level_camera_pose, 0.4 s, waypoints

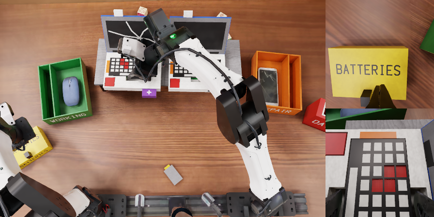R -112 786 398, -70 71 1, 3 2 100, 73. L -436 796 170, -21 96 19, 83 8 56, 0. Camera 902, -2 95 31, 100 2 0
R472697349430571501503502600073 L391699293479596519583508556000

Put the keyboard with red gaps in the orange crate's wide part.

R472696350429571501503502600032
